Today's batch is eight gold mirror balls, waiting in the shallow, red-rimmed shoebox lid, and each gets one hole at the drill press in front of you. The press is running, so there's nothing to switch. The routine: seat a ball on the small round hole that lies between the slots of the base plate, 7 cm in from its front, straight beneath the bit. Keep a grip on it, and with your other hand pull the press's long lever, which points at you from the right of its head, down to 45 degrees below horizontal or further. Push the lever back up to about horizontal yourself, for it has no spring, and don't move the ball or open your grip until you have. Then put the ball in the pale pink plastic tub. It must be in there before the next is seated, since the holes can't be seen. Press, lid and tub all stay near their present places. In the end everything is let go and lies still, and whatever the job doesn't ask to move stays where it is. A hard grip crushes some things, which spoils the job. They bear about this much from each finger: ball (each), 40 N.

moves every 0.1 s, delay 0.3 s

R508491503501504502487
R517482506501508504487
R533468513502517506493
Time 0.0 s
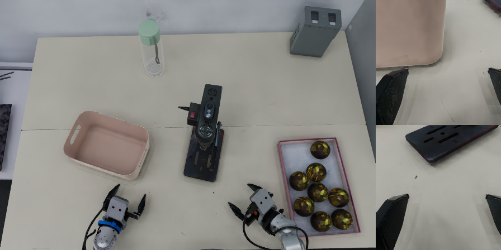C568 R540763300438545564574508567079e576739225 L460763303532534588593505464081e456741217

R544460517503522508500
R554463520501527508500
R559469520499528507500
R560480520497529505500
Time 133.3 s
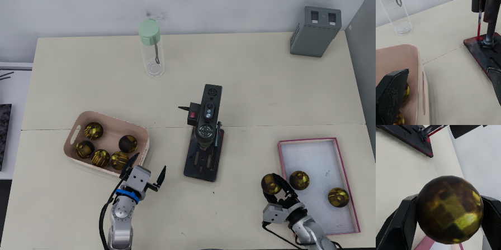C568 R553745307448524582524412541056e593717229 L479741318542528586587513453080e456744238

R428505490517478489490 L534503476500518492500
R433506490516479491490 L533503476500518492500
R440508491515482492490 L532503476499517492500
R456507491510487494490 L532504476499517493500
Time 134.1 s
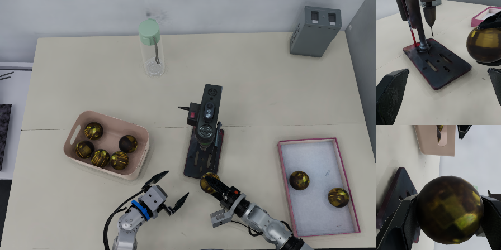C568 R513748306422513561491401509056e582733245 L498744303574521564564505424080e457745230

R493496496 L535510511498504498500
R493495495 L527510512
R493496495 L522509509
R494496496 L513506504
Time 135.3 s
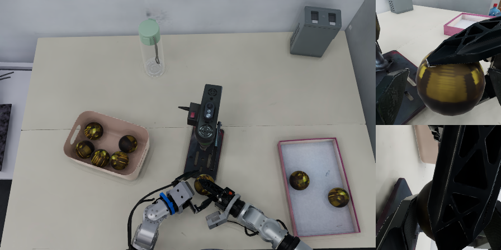C568 R510748305420512559491401507056e581733246 L517747305583518553554500416080e464747238

hold
hold
hold
R500500500500500500505 L500500500500500500469
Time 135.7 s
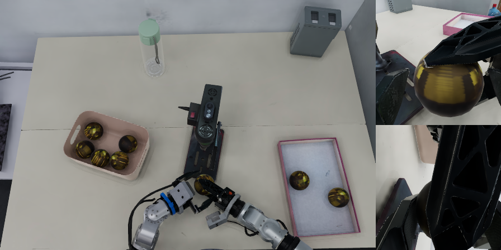C568 R510748305420512559491401507056e581733246 L517748305583518553554499416081e464747238

L500500500500500500469
L500500500500500500482
L500500499500501500494
L500500499500501500494
L500500499500501500494
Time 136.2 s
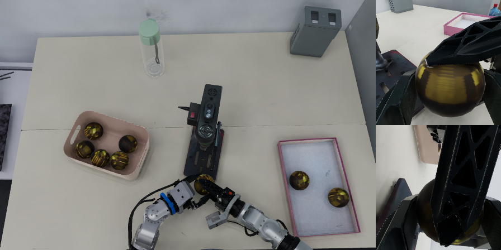C568 R510748305420512559491401507057e581733246 L517748305583518554554500416057e464747238

L500500499500500500504
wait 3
R500500500500500500525
R500500500500500500525
R500500500500500500515
hold
hold
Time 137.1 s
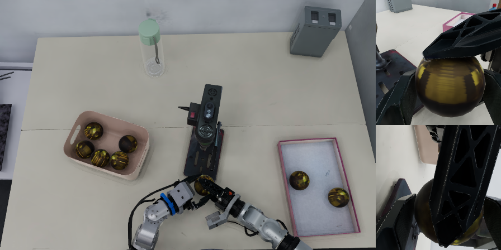C568 R510748305420512559491401507079e581733246 L517748304583518553554499416057e464747237

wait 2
R510499493 L496503509499499500500
R520499486 L492507518499498501500
R529485484502503498500 L484514531498496502500
R530470486504505496500 L479519539498494502500
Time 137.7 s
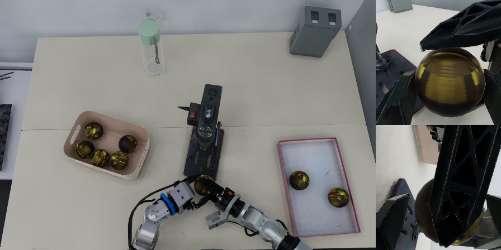C568 R512748304420512559490401507080e583731243 L517748306582519553554500416057e464747240

R521447498506507493500 L480521542497493502500
R512433508508508492500 L483522542497493503500
R502432517507509492500 L497520535497494503500
R498440521506509491500 L507519529498495503500
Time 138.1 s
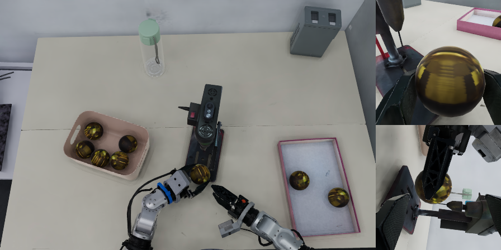C568 R521740299424515563484401504080e588726240 L512753317580521557558499419057e465746246

R488464526502507494500 L512514520499497502500
R481487528499505497500 L511510515500498503500
R483505526497503498500 L507506510
R490511524497504497500 L505504506
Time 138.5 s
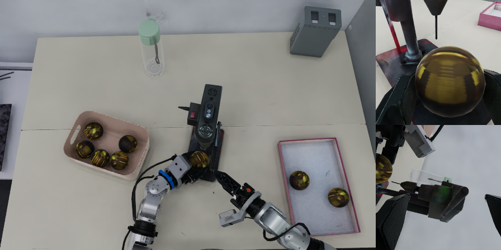C568 R519716306430515570475403495080e589721248 L514758327576524560562497422057e469745253

R497509515498503498500 L502504504
R501505509499503499500 L501503503
R504503505 L501503502
R503502505 L500503501
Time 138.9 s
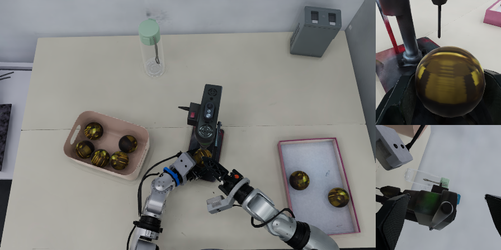C568 R512716313430517570474403498080e584723257 L516760329576524561563498423057e471744256

R503502504 L500503501
R503502504 L500503501
R502501503 L500503501
R502501502 L500503501
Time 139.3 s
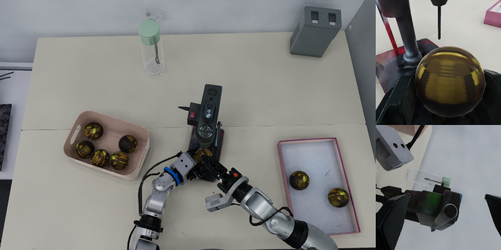C568 R513717313431518570474403499080e583723258 L517760330576524561563498423057e471744256

L500503500
L500503500
L500503500
R500500500500500500460 L499502500
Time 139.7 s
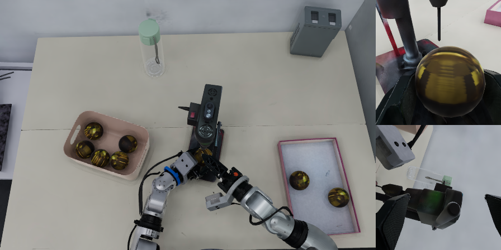C568 R513717314432518571473404499080e583723258 L517760330576524561563499422057e471744256

R500500500500500500460 L499502499
R500500500500500500460 L499502499
R500500500500500500468 L499502499
R500500500500500500481 L499502500
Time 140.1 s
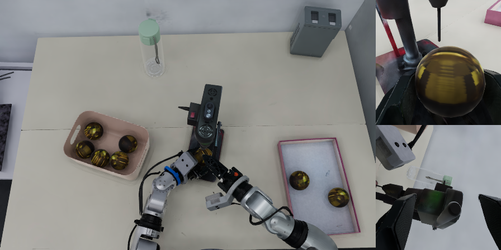C568 R513717314432518571473404499047e583723258 L517760330576524561563499422057e471744256

R500500500500500500494
hold
hold
hold
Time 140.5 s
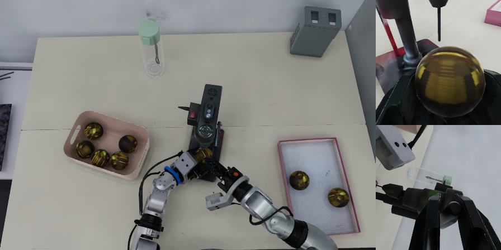C568 R513717314432518571473404499016e583723257 L517760330575524561563499422057e471744256

R500505500504499498500
R500511500509499497500
R500521501514498495500
R499528502517498493500
R499531505520498491500
R499531506521498491500
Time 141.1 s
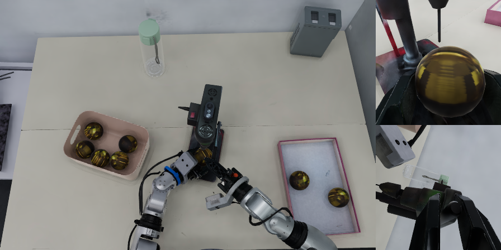C568 R513720314432512572472405489016e583724256 L517760330575524561563499422057e471744256

R500532508521498491500
R500531509520498491500
R500530511520498491500
R501528513520499491500
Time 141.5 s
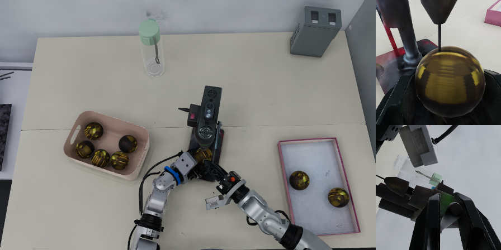C568 R514730317431500572462415463016e581728254 L517760330575524561563499422057e471744256

R501524513518499491500
R501520512516499492500
R501513509510500495500
R501509506506500496500
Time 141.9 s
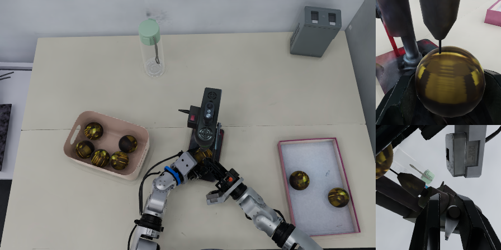C568 R514738321430491570456428446016e577732255 L517760330575524561563499422057e471744256

R500501499498500499500
R499496494493500501500
R498486487486500505500
R496479483482499508500
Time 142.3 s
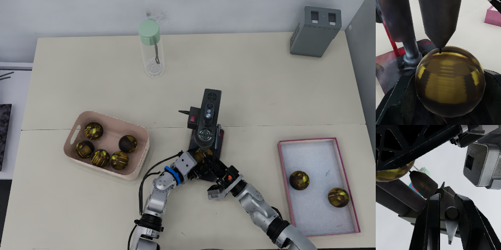C568 R515741324429488569452436440016e575733256 L517760330575524561563499422057e471744256

R494471481480499510500
R493468482479499511500
R494465484479499511500
R495464486479500511500
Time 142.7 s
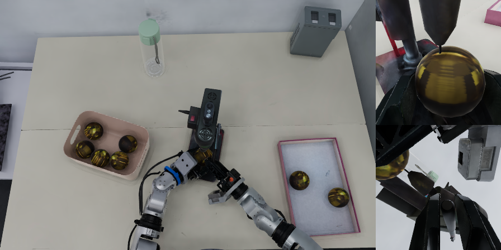C568 R515738320431499572455423455016e579730254 L517760330575524561563499422057e471744256

R496464489479500510500
R496464491480500509500
R497466494483501509500
R498470496484501508500
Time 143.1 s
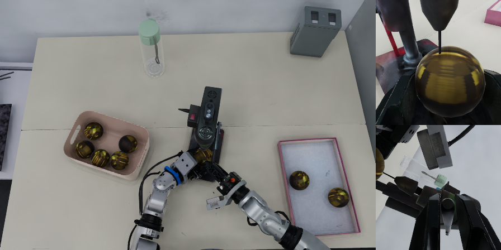C568 R514728316432510573463409479016e583727254 L517760330575524561563499422057e471744256

R499478498490501506500
R499484498494500504500
R499491499498500503500
R498493499
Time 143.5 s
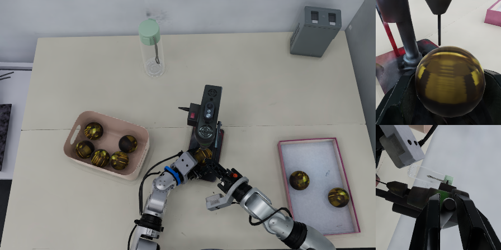C568 R514719314433519571471404498016e583724256 L517760330575524561563499422057e471744256

R498494499
R498494499
R498494499
R498495499
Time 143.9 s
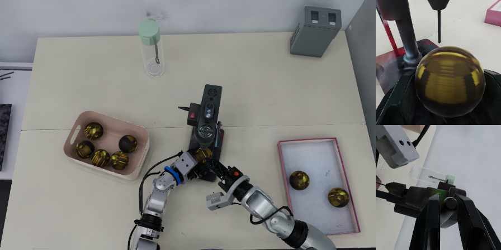C568 R514718314433520571472404501016e583724257 L517760330575524561563499422057e471744256

R498496499
R499497499
R499498499
hold
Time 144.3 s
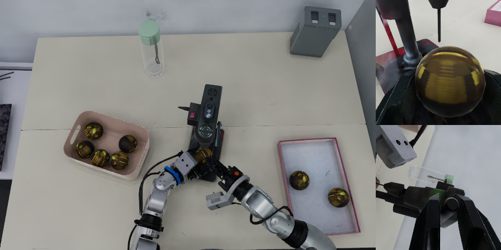C568 R514717314433519571473404500016e582724257 L517760330575524561563499422057e471744256

hold
hold
R508498491500499499540 L493496494
R517497482500499499540 L487491489
R535505482494501503538 L475482482499497500500
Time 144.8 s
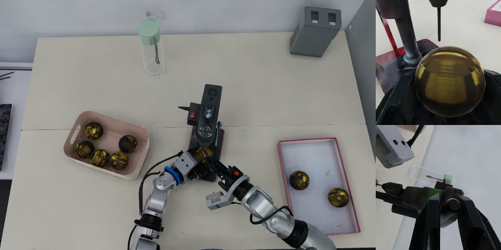C568 R514717314432518571474403500016e584723256 L517760330575524561563499422057e471744256

R546509484489501507519 L467473479499494500500
R553517497483502512508 L457457487499485499500
R553520509480502516500 L454442497501479499500
R556526517478504518500 L448440509504475497500
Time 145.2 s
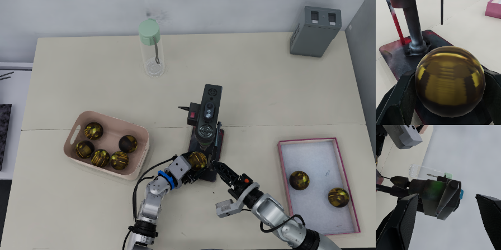C568 R524718308432520571477403505067e589720247 L507760324571532563567499425057e467745251

R559530517476506518500 L442448514505474497500
R559531512475508516500 L438454520507474496500
R558531509474511515500 L437457521507474497500
R556532504474514513500 L439466521504473498500
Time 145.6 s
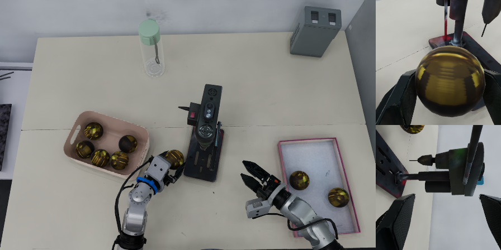C568 R542726311430521568498404528068e594716237 L488745327549534581586499449057e462744249

R554532502475516512500 L441475520501472499500
R551531498475517510500 L443487518498471500500
R550529497476519510500 L442492516496470501500
R548529495477520510500 L446497516494471500500
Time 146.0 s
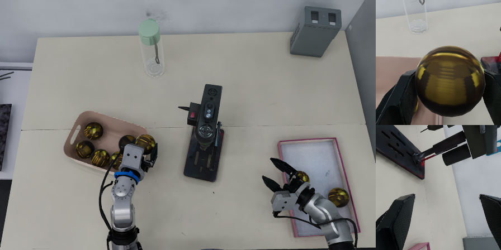C568 R562737312436529572524419554068e594715234 L465735336516532593599498484057e462740257

R547528494478522510500 L449500516493472499500
R542524493480520508500 L454512515490475498500
R537520493483518507500 L458523514487478496500
R528514495488513504500e500500494 L472535512486487495500
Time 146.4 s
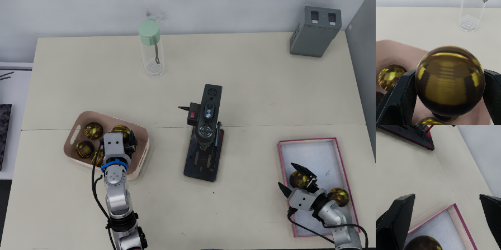C568 R575745310447538576545437563068e595715232 L449736341486541590599499515057e464736265

R521511496491509502500 L484541510486494495500
R514506497495505501500 L491536509489498496500
R510506496496503500500 L495529510493500497500
R508505496497502500500 L496519510497500498500
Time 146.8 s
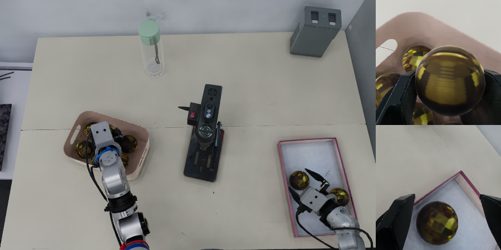C568 R583749309455544578559449563068e595714230 L439750344473561575594500534057e465730271

R507505495497502500500 L496512511499500499500
R507505496497502500500 L498501510
R506505496497502500500 L498493509504501501500
R505504497 L499488509505501502500
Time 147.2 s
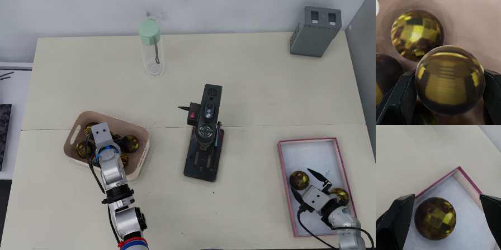C568 R584750309456545578560450562068e595715230 L437763344475571566594501535057e464726273

R504503498 L499487508505501502500
R503501499 L499487508505500502500
L499487508505500501500
L499489507504500501500
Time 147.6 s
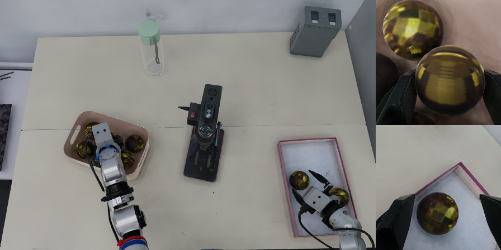C568 R585751308457546578561452563068e595714229 L437764345475571566594500535057e464724274

L500491506503501501500
L500494504
L499497502
L499498501
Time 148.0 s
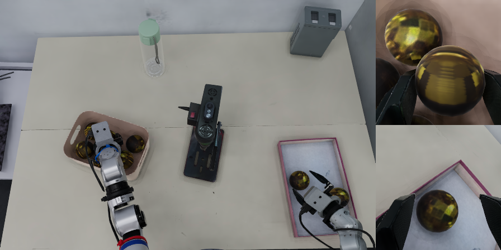C568 R585751308457547578561452563068e595714229 L437762346475569568594500535057e464724274

hold
hold
hold
R502507500495501499500 L500500500500500500514
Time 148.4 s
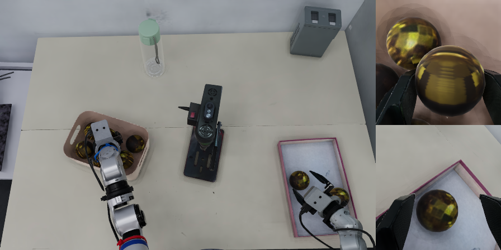C568 R585751308457547578561452563068e595714229 L437761347475568568594500534057e464724275

R505514500490502499500 L500500500500500500512
R504523505484502496500 L500500500500500500507
R502528508481502492500
R501530508483501491500 L502490499503500501500
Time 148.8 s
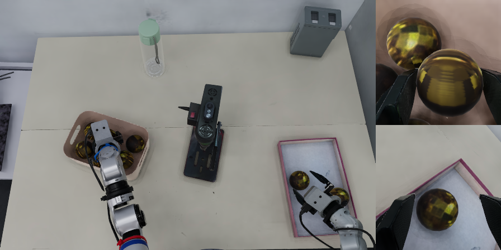C568 R586752308458550576561454564068e595714231 L437761347475568568594500534067e464724274

R502531505486501492500 L503480498505500502500
R502527505491501495500 L505462497510500503500
R500524504493500496500 L507451497513500504500
R500516502496500497500 L509448496516501505500
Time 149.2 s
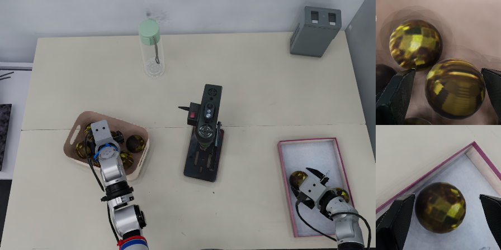C568 R586761312464566565559462571068e594715237 L437757346473565571594501535067e464726273

R500509500 L509451496517501505500
R499504500 L508464497513501503500
R498502500 L507475499509501501500
R498502500 L505490499504501500500
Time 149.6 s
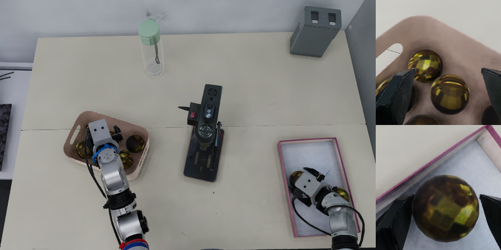C568 R587765313466570563559464572068e593717240 L437741345469551580594502535067e465729271

R497502501 L505498500
R497501501 L505502500
R498500501 L505503501
L504503501
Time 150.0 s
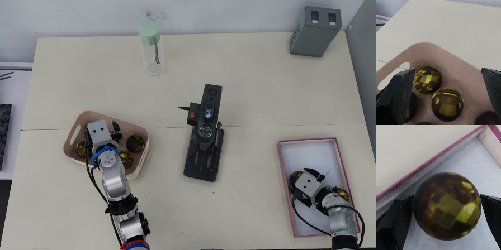C568 R587765313466570562559464573068e593717240 L438734345467543584593502536067e466731271

L504504501
L503503500
L502502500
hold
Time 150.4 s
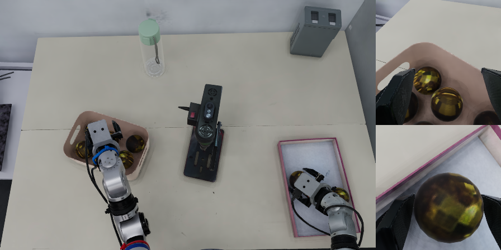C568 R586766313466570562558464573068e593717241 L439735345468544584594501535067e466731271

hold
hold
R500500500500500501479 L500500500500500500514
R500500500500500501479 L500500500500500500514
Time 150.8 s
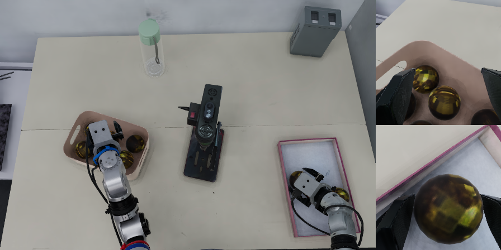C568 R586765313466570562558464573068e593717241 L439735345469544584594501535067e466731270

R501500500500500500489 L500500500500500500508
R501500500500500500492
R501500500500500500492
R501500500500500500492
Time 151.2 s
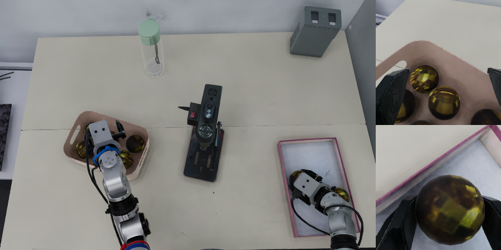C568 R586766313465570562558464573057e593717241 L439735345469544584594501535080e466731270

R501491499504500502490 L505500498501504500500
R501482499508499504490 L509500497502508500500
R498465500517497506490 L516499494503513501500
R495452503524495506490 L520496493504516501500
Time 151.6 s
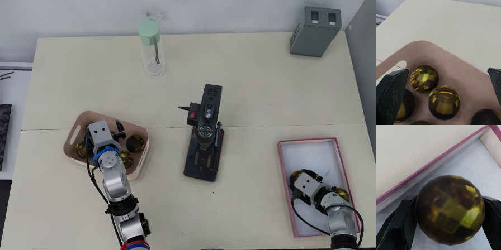C568 R586765313465570563558464573057e593717239 L439735344469544584594501534080e465732269

R484450503528492503490 L526496491505520501500
R474452503529490500490 L529496490506522501500
R454467498527488495490 L532496488506523501500
R439481493525486490490 L533494488507524500500
